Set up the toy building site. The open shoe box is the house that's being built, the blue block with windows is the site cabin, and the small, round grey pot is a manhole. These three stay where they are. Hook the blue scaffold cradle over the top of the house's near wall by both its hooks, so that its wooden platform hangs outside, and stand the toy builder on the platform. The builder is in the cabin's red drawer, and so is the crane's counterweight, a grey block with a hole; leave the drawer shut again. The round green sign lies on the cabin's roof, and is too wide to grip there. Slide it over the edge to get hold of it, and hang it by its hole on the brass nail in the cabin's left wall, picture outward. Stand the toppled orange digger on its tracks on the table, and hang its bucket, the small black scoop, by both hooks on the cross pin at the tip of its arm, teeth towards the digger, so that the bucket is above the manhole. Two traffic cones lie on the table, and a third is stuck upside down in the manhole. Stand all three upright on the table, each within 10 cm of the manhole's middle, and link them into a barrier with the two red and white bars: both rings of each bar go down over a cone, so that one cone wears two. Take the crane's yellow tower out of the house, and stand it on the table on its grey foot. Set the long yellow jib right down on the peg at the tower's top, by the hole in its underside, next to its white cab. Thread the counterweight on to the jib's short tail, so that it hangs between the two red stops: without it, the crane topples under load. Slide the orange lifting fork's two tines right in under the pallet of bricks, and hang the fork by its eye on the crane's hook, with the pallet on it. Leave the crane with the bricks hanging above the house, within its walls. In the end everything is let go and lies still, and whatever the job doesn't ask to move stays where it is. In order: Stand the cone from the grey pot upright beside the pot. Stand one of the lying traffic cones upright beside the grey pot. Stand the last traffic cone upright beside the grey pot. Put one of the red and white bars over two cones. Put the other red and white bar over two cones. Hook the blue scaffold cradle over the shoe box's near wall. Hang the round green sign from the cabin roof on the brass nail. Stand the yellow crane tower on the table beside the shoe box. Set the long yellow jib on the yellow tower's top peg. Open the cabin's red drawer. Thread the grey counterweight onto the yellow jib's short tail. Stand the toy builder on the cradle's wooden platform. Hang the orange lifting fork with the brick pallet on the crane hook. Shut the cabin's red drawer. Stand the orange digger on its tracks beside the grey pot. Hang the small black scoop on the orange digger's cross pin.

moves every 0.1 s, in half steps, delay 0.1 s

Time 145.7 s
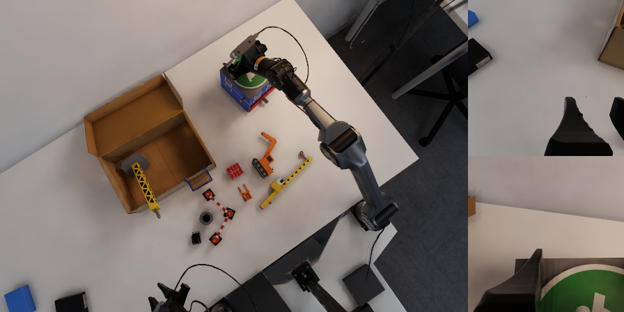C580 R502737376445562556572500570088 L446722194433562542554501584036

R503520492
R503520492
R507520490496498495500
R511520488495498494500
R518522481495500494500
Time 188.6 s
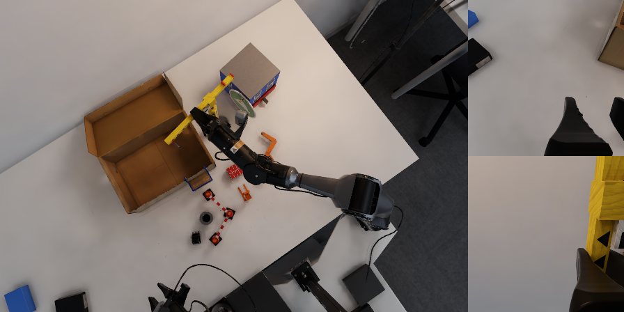C580 R473696316428500569500600500014 L446722194433562542554501584036

hold
R502502501
R502506501498500499490
R502512501
R500520500498500496490
R500520500
R502526501
R500532500
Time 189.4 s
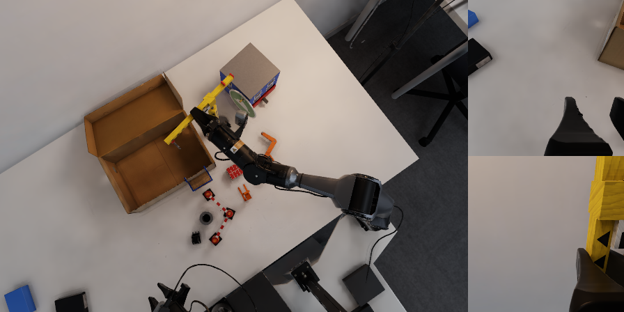C580 R473696316428500569499600500014 L446722194433562542554501584036

R500536500
R499538502
R497542501
R497542501
R499544502
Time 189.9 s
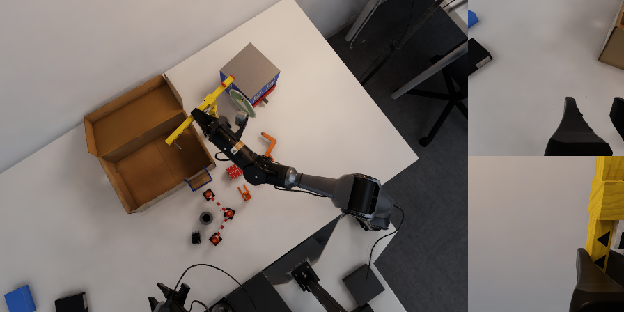C580 R474698316428499569499600500014 L446722194433562542554501584036

R499544502
R499542502
R497546501
R497548501496500495490
R497546501
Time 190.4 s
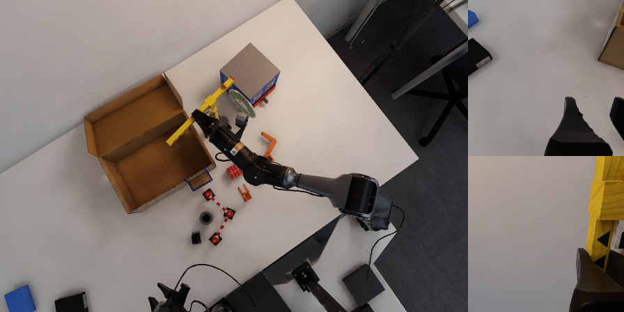C580 R474701316428499569498600500014 L446722194433562542554501584036

R498544499
R498542499499500494490
R498538499499500494490
R498532499499500494490
R498528499497498493490
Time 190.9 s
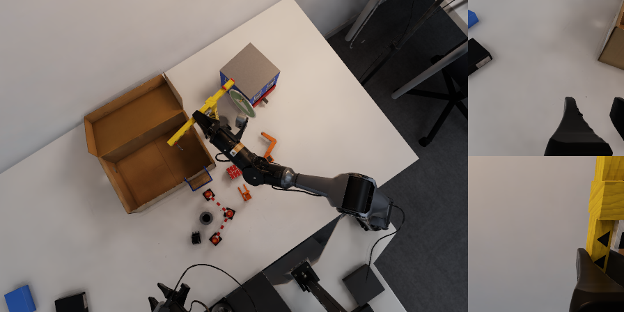C580 R474704316428499569498600500014 L446722194433562542554501584036

R498528499497498493490
R498528499497498493490
R498528499497500493490
R498524499
R498518499
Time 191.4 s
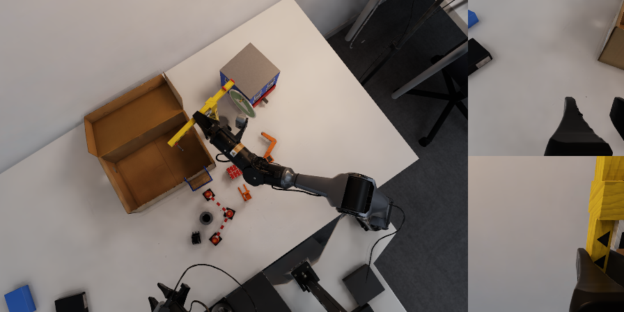C580 R474705316428500569499600500014 L446722194433562542554501584036

R498512499
R498506499
hold
hold
R498502499499500502520
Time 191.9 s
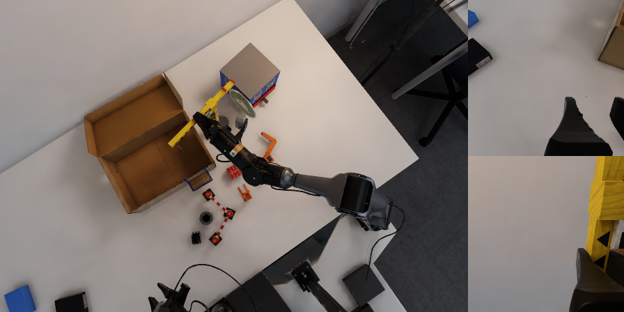C580 R474707316428501569501600500014 L446722194433562542554501584036

R498502499499500502520
R498502499499500502515
hold
hold
hold
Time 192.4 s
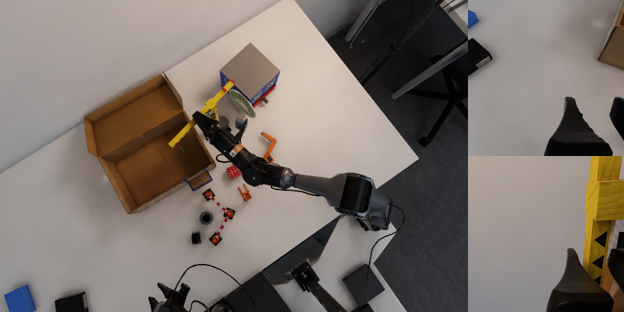C580 R474708316428501569501600499032 L446722194433562542554501584036

hold
R515498486
R527498475
R535496471
R526486479
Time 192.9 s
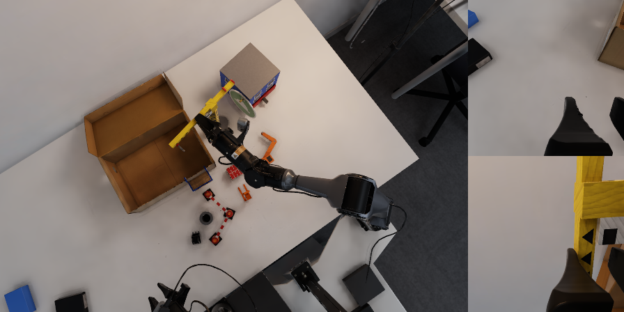C580 R476709314428503569502600498032 L446722194433562542554501584036

R523486484
R520484485
R522484486
R522482486
R521484488
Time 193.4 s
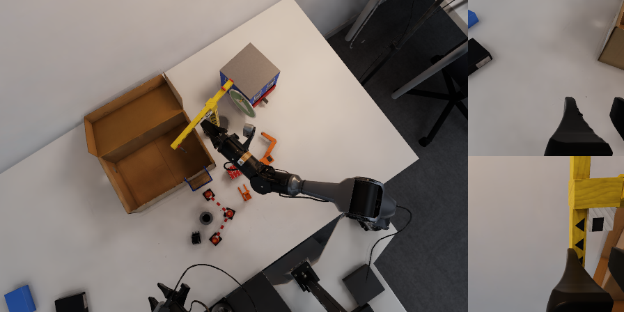C580 R479709310428503569502600498032 L446722194433562542554501584036

R519484486
R518486488
R516486491
R512486496
R508484498
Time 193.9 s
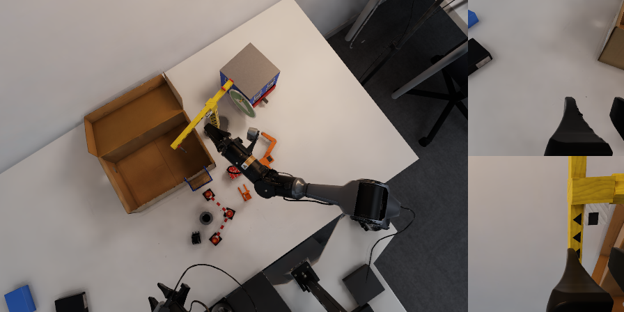C580 R482709308428503569502600498032 L446722194433562542554501584036

R507486500
R507486500
R506488499
R503492499
hold
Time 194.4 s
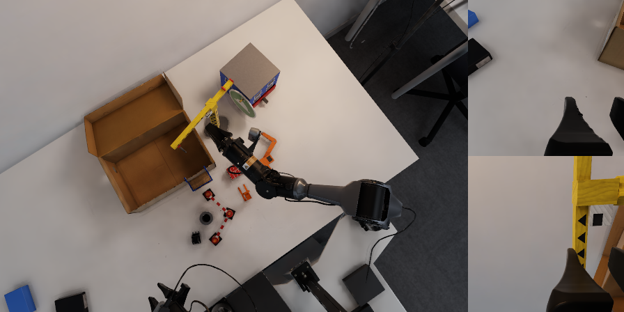C580 R483707308428501570501600499032 L446722194433562542554501584036

hold
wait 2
R515512506504498491505
R530524513509498480505
R561552525520496460507
R583574535527494443505
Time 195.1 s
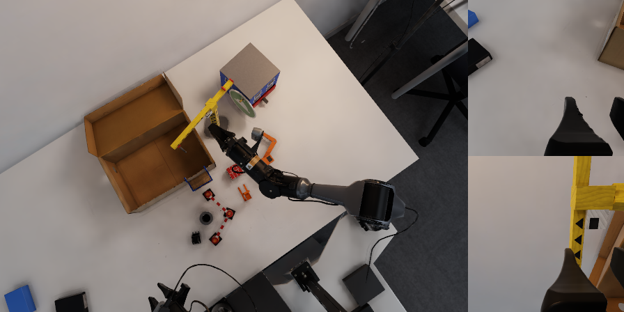C580 R486709308428503569506600503038 L446722194433562542554501584036

R598594534532490430507
R600602531534486423505
R599606525535482422508
R598610524532478422506
R592610525532476422508
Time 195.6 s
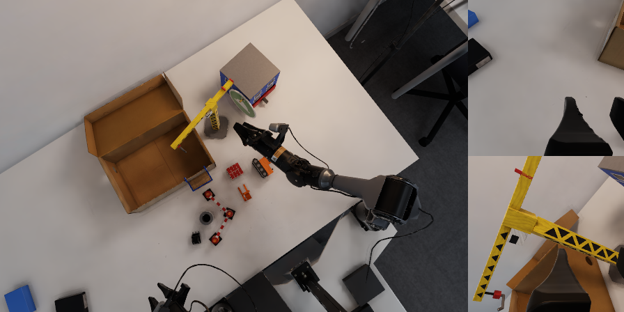C580 R507727314427522565550582527050 L446722194433562542554501584036

R590608528532474422506
R582600540532474425508
R576596548531472427506
R569590562529474430507
R566590573527476433500
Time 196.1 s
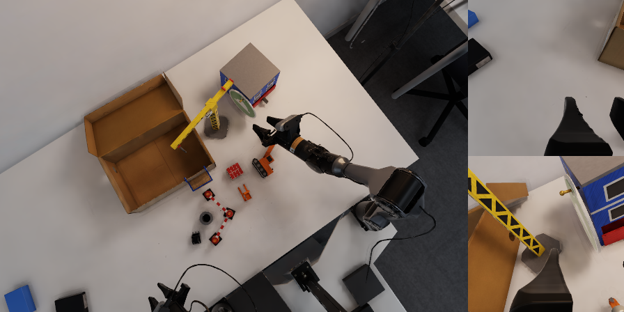C580 R524745322432543559573540554062 L446722194433562542554501584036

R561576584523480443500
R555560589523482450500
R542544576518488464500
R534534560514492473500
R519522535506498485500
